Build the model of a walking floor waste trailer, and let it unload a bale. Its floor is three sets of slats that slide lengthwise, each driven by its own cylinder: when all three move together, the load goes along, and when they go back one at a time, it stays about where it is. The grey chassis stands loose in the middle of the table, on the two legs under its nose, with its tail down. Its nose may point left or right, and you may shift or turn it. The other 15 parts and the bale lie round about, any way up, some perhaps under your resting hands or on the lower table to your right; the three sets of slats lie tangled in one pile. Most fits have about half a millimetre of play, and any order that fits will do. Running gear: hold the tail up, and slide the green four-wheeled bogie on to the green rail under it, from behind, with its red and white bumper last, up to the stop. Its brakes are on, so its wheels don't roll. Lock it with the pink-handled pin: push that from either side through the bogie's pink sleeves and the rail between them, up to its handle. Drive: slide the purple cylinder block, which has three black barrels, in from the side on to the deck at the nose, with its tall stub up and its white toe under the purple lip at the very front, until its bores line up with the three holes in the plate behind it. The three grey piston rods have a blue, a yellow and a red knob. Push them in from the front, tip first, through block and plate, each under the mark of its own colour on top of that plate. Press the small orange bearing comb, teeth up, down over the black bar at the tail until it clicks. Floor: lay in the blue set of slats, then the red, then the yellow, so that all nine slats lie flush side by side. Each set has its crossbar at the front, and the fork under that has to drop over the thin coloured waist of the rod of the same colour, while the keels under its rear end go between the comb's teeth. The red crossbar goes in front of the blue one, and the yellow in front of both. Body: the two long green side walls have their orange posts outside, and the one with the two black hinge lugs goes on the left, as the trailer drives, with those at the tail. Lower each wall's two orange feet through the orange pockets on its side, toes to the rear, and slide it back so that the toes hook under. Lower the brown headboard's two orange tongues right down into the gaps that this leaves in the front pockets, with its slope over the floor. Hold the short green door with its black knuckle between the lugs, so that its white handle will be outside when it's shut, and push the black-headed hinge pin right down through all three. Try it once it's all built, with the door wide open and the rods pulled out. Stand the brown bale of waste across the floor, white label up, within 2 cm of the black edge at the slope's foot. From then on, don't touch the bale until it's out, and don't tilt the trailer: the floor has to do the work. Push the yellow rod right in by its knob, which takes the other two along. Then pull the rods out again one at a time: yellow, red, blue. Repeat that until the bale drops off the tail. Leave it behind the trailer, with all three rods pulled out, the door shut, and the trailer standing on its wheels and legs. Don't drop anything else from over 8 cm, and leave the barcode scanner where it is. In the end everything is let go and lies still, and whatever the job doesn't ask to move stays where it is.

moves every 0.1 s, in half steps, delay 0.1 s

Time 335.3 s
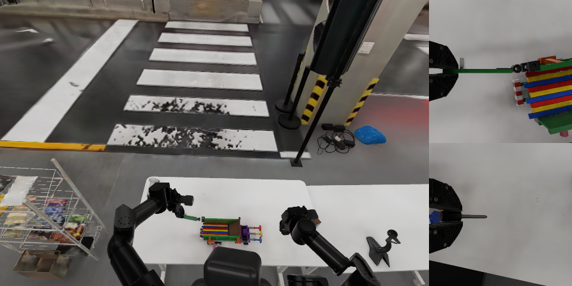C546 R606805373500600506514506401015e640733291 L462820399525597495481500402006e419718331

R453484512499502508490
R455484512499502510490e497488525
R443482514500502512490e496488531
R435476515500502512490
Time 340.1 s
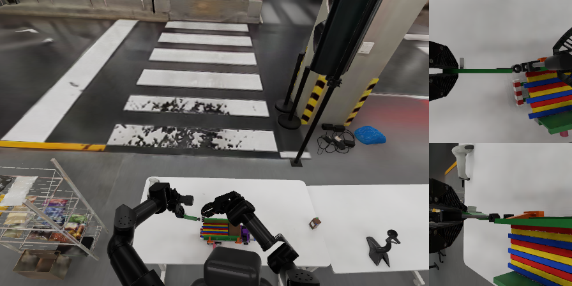C546 R494800395429571503497501400015e581757321 L462820399525597495481500402006e419718331

R503500504
R503500504
R502500502
R505500503
R502500502
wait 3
R506502499 L508500501502502500495
R508504497 L516498500
R505504495 L514498500
R501502496 L514498502
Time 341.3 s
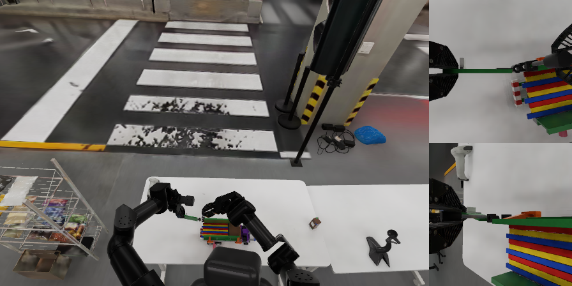C546 R495801395429571503497501400015e581757321 L463820399525597496481500402006e419718331

L516498502
L516498502
L518498502
L518498502
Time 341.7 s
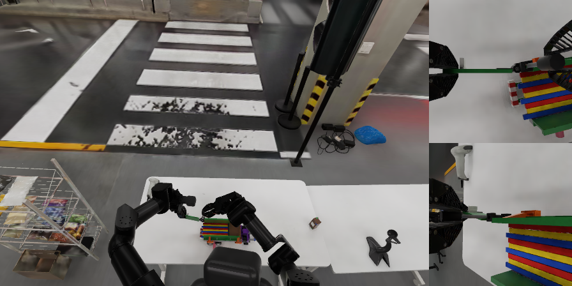C546 R495801395429571503497501400015e582757321 L465820399525597496481501402006e419718332

L518498502
L510498501
L506498501
L504498501
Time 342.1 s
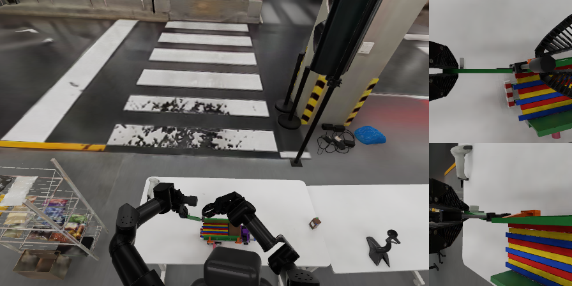C546 R495801395429571503497501400015e582757321 L467820399525597496480501402006e420718332

hold
L502498502
L502498502
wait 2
R500506500 L504498501
R498512500 L504498501
R500516500
R498516498
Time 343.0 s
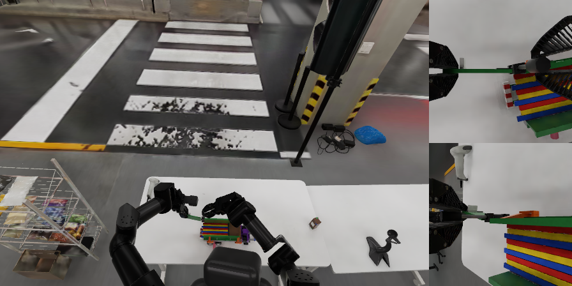C546 R495802395429571503497501400015e582758320 L468820399525597496480501402006e420718332

R496512499
R497514496e491508491
R498516498e490510489
R498514498
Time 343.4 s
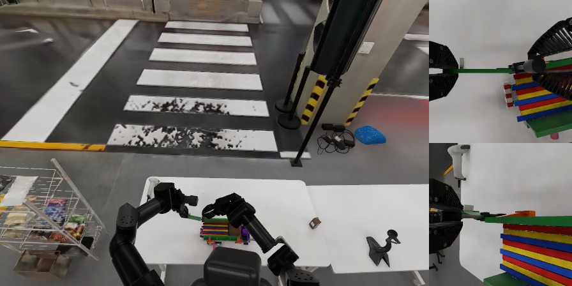C546 R495805395429571503497501400015e581758320 L468820399525597496480501402006e420718332

R498512498
R498512498
R498512498
R498512500
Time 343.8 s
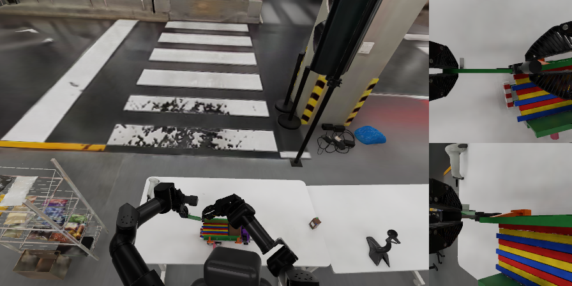C546 R495807395429571503497501400015e580759319 L468820399525597496480501402006e420718332

R496514501
R498514500
R498514498
R498514498
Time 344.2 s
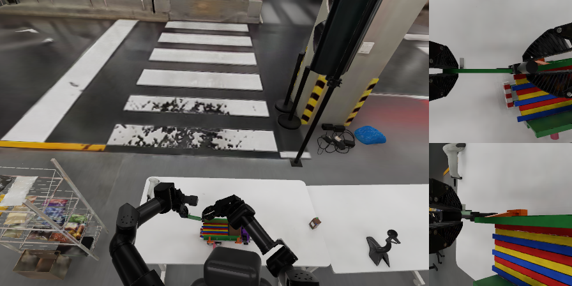C546 R495809395429571503497501400015e580759319 L468820399525597496480501402006e420718332

R498512498
R498514498
R498516498
R498514498
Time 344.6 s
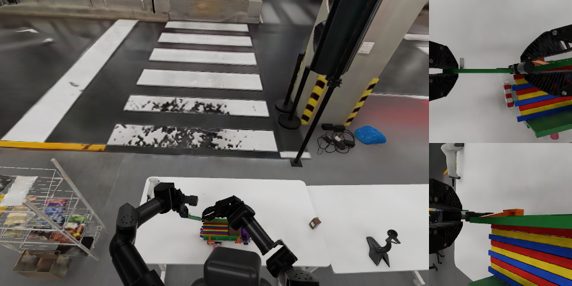C546 R495812395429570503497501400015e579759318 L468820399525597496480501402006e420718332

R498514498
R498516498
R498516498
R498512498
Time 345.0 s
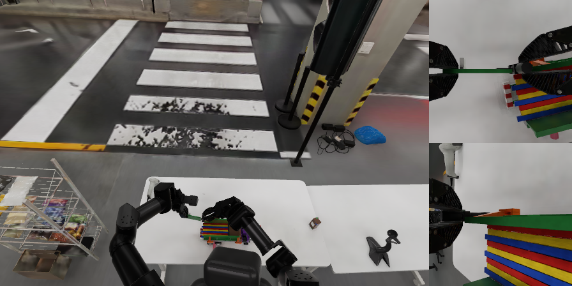C546 R495814395429570503497501400015e579760318 L468820399525597496480501402006e420718332

R498506498
R500500500
hold
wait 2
R500500500500500500524 L500500500500500500523
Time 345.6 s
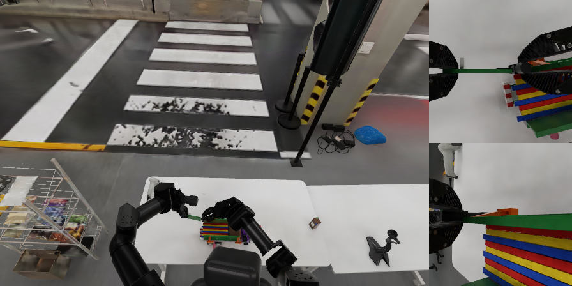C546 R495814395429570503497501400015e579760318 L468820399525597496480501402006e420718332

R500500500500500500524 L500500500500500500523
R500500500500500500521 L500500500500500500519
R500500500500500500509 L500500500500500500507
R522478499 L494478501
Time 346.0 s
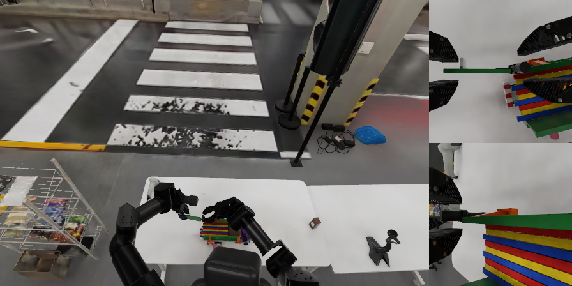C546 R495814395429570503496501400036e580760318 L468820399525597496480501402027e420718332

R544456498 L488456502
R562446496506490497488 L483442506
R565446487509480493487 L485442506
R567452485513472488490 L491466505
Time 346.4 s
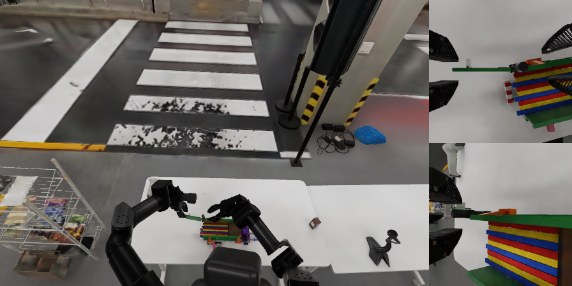C546 R504807394430572500502502400032e586759318 L466812399525597495480500402027e418715331

R560458484514468486500 L495488505
R537478491511480490500
R537484489511480490500
R550486479511470488500
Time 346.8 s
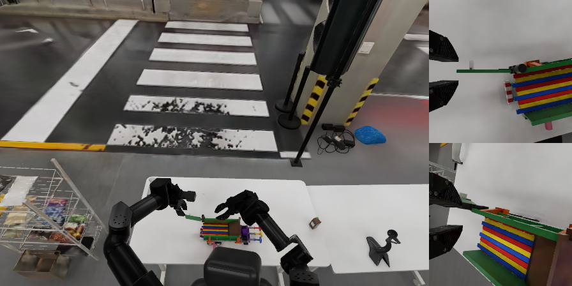C546 R515800391437577494520509402026e596755319 L465809400525597496480501402027e416713331

R564490483514468486500
R564498483514468486500
R564508477514466484500
R564510481514466484500
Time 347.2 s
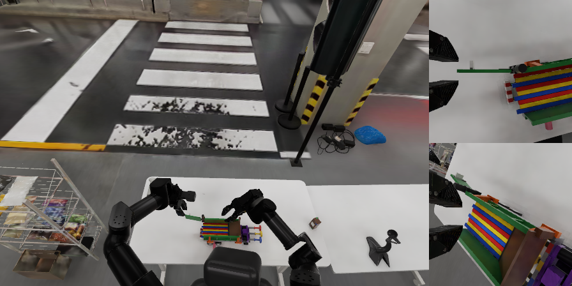C546 R527799387446584488543515411026e604751320 L465809400525597496480501402027e416713331

R564514479514466484500e547466504
R566514481514466484500e547462504
R568514481514466484500
R564514479512466484500
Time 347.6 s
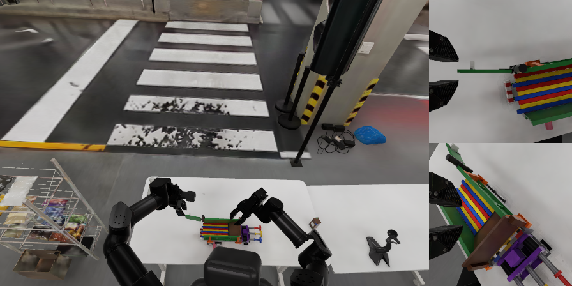C546 R540801383459590486565517426026e613745320 L465809400525597496480501402027e416713331

R566514479512466484500
R564512479514466484500e540460499
R566514481514468484500e542456498
R566512479514466484500
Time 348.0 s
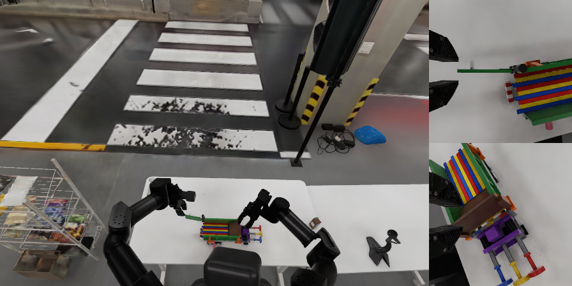C546 R553804378473595486582516445026e619739319 L465809400525597496480501402027e416713331

R564520477512466486500
R562524479512466486500
R562536479512468484500e527468494
R560542480512470486500e525468495
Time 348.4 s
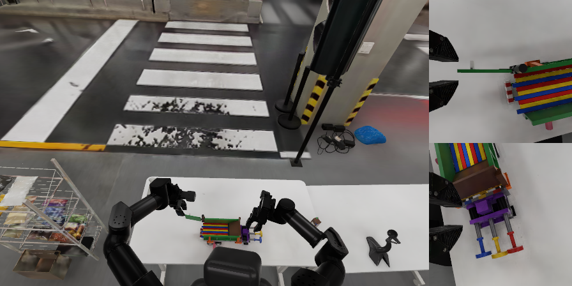C546 R565808375486599491594511468026e625735317 L465809400525597496480501402027e416713331

R542530484507478489500
R534530485505480491500
R535534489507480493500
R540536484507482491500
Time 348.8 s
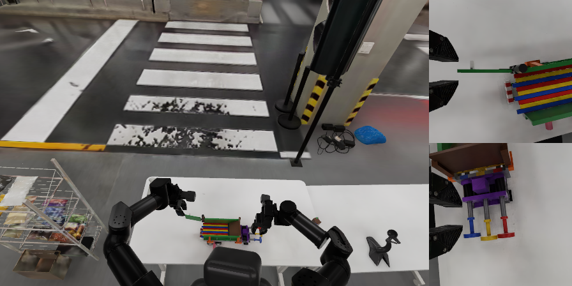C546 R574815372495600496599505485026e628731316 L465809400525597496480501402027e416713331

R526526486503488494500
R513524488502492498500e504494499
R507526493502494498500e502496502
R511524494
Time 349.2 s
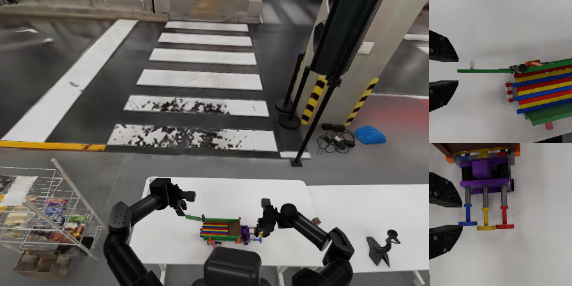C546 R579821370499600499600501493026e629731315 L465809400525597496480501402027e416713331

R505518495500496500500
R503516495
R503516494500498498500
R503516494500498498500
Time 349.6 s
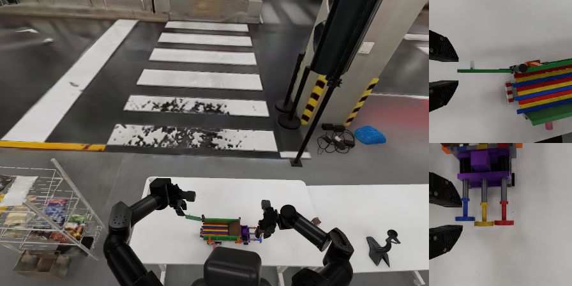C546 R580824370500600500600500495026e629731315 L465809400525597496480501402027e416713331

R501516494500496500500
R499514496
R499508496
R497504494
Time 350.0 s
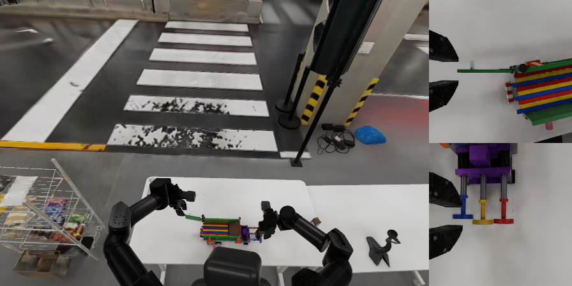C546 R581826370500600501600500497026e629731315 L465809400525597496480501402027e416713331

R497502496
R497502496
R497502496
R497502496
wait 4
R500520502
R501536506
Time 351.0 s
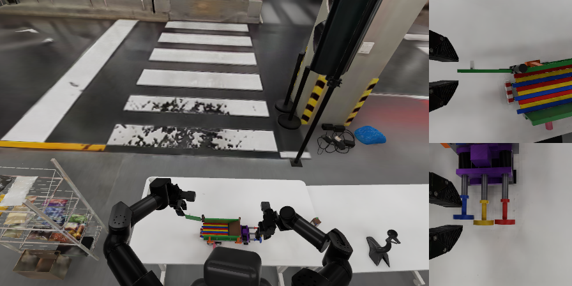C546 R581827370500600500600500497026e629732315 L465809400525597496480501402027e416713331

R504530501
R508518501
R508516501
R516512500
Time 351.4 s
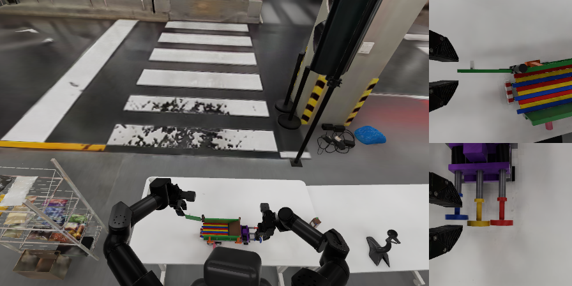C546 R581832370500600500600500497026e627734316 L465809400525597496480501402027e416713331

R522504499
R524500501
R525498503
R519498504
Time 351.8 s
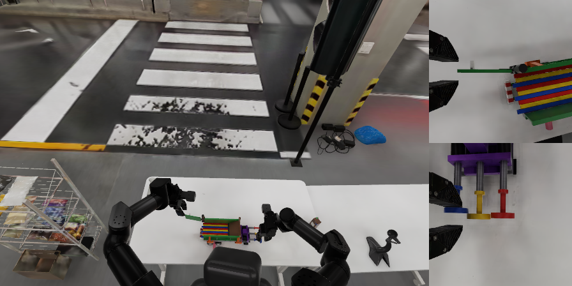C546 R584834370499600500600501498026e628733315 L465809400525597496480501402027e416713331

R521498505
R521498505
R523496505
R517496506
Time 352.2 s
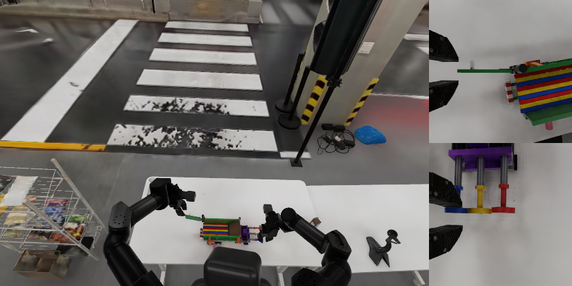C546 R586834369499600500600501498026e628733315 L465809400525597496480501402027e416713331

R513498506
R511498507
R511498507
R511498505
R509498505
R509498505
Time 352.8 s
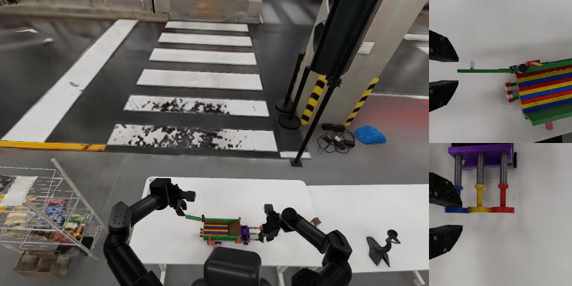C546 R587834370499600500600501497026e629732314 L465809400525597496480501402027e416713331

R506498503
R505498503
hold
hold
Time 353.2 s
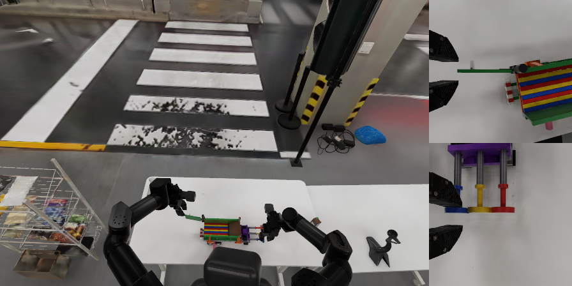C546 R588833370500600500600500497026e629732314 L465809400525597496480501402027e416713331

hold
R496482501
R490464501
R505456505497490496537
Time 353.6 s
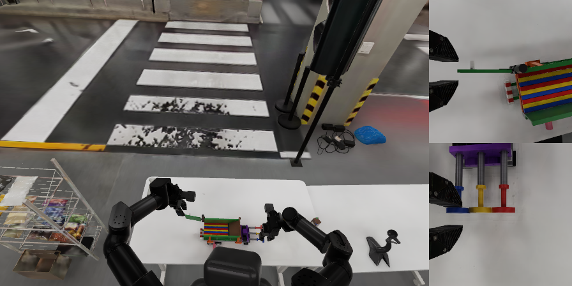C546 R588831370501600500600499497026e629732315 L465809400525597496480501402027e416713331

R517456508493482493536
R530468512488474487529
R536480513488468484512
R542486514487466482500
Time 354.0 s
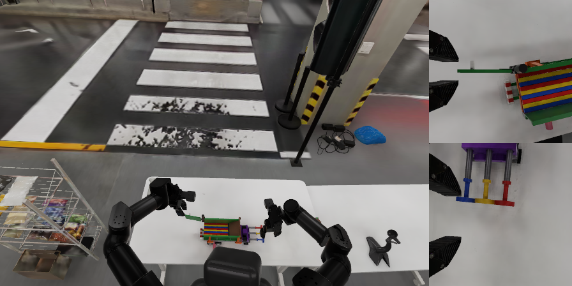C546 R593824372509599495599492511060e627728320 L465809400525597496480501402027e416713331

R544488514485468482500
R542492514486468484500
R542494514486468484500
R542496512484468484500
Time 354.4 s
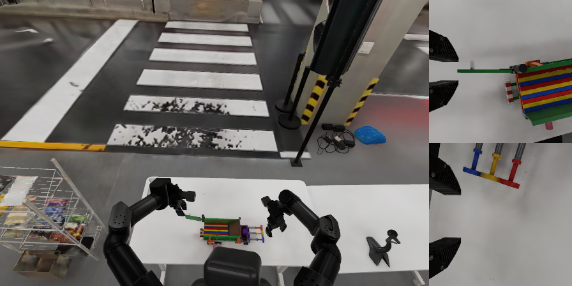C546 R604822375524596490591481535062e618725329 L465809400525597496480501402027e416713331

R538500513485466482500e456462544
R544500514485466480500
R548502512485464480500
R546502510485464480500
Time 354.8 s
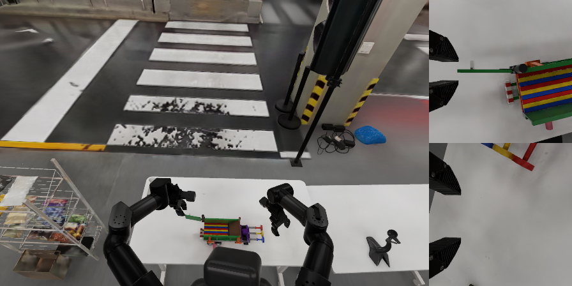C546 R614821379539591488578474557062e610720337 L465809400525597496480501402027e416713331

R544504508485464480500
R544504510483464480500e465470525
R548504510483466480500e465470523
R556500513485464478500
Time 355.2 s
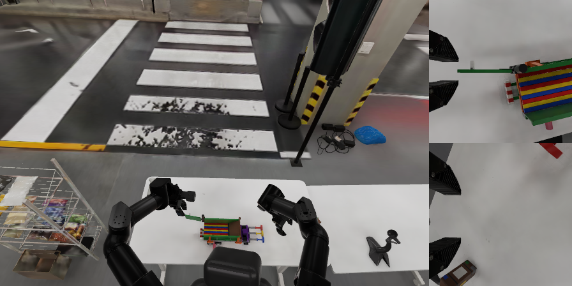C546 R623822382553584490559472576062e604716341 L465809400525597496480501402027e416713331

R556502509485466480500
R549506505483466480500
R549506507483466480500
R547508506483466480500
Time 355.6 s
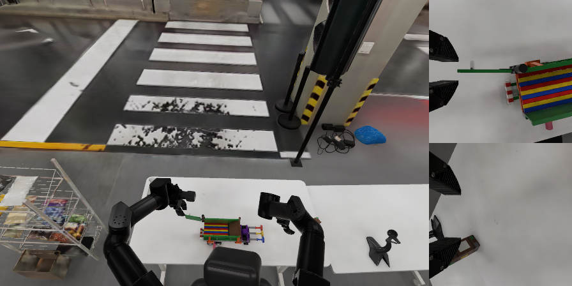C546 R634822386566575497534473590062e600714343 L465809400525597496480501402027e416713331

R549506505483468480500
R549508505483468480500
R549510507483466480500
R549518503483466480500
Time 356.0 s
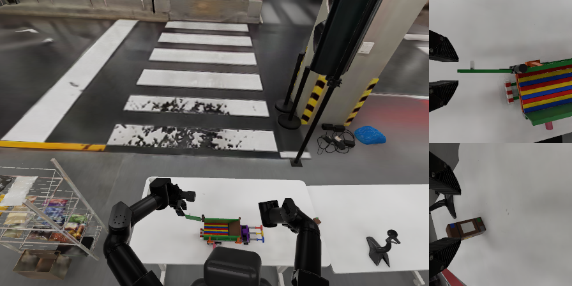C546 R644823389575565508508479597062e597716343 L465809400525597496480501402027e416713331

R549522501483468480500
R547524502483472482500
R541520503488476484500
R532518500490480487500
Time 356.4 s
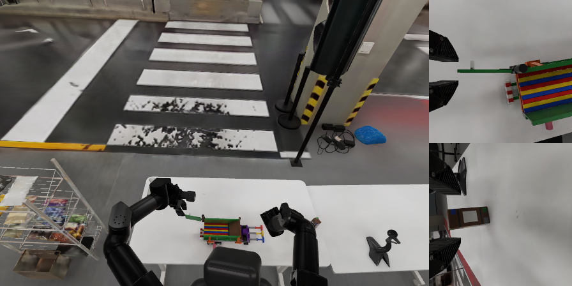C546 R654826392580557519484489598062e596720343 L465809400525597496480501402027e416713331

R518514496493488493500
R514510496493492495500e515516490
R512510500493490495500e516518488
R517514490493494495500
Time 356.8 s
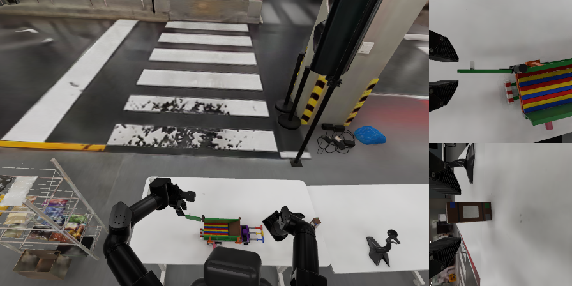C546 R658828394581553525474494596062e597723341 L465809400525597496480501402027e416713331

R513514492495492495500
R514510496495492495500
R512512496493492495500
R512510498495492495500e513516488
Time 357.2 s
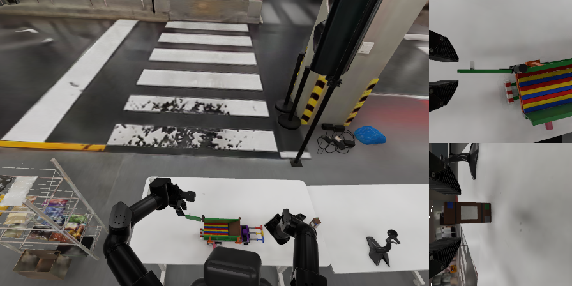C546 R661829394581551529468497595062e599726340 L465809400525597496480501402027e416713331

R505508495495496497500e513514490
R504508485
R499504492
R499504492
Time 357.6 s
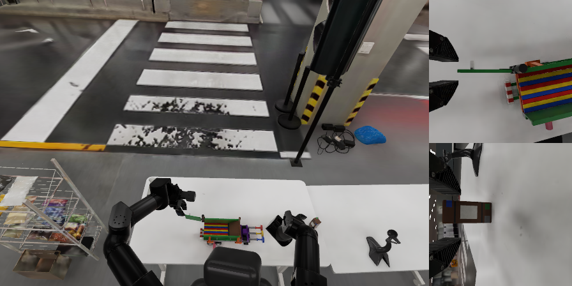C546 R662830395581550530465499594062e600727338 L465809400525597496480501402027e416713331

R499504494
R499504494
R499504494
R497504496
R497502496
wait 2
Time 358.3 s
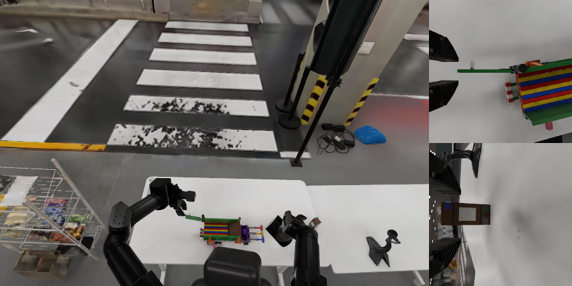C546 R662831394581550530466500594062e600728338 L465809400525597496480501402027e416713331

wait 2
R519508506
R531516508
R537516505
R533514502
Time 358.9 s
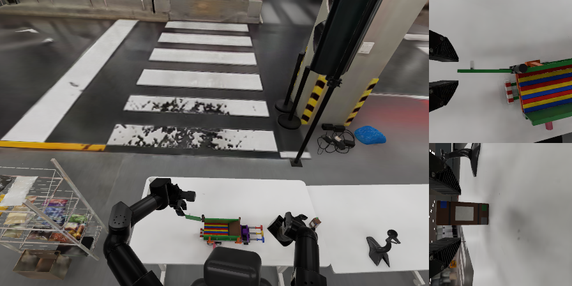C546 R665833395581550530466500594062e601730337 L465809400525597496480501402027e416713331

R525512505
R521510503
R512506502e510516486
R510506501e510516486
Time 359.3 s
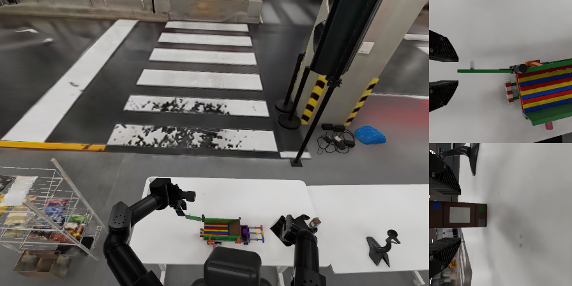C546 R669834396581550530465500594062e601734335 L465809400525597496480501402027e416713331

R514510498
R514510500
R516508502
R510506501
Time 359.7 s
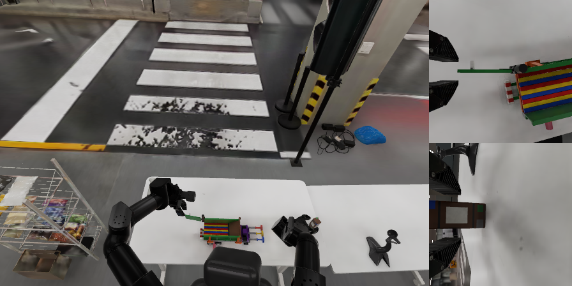C546 R672836396581550530466500594062e602736333 L465809400525597496480501402027e416713331

R504502501
hold
hold
hold
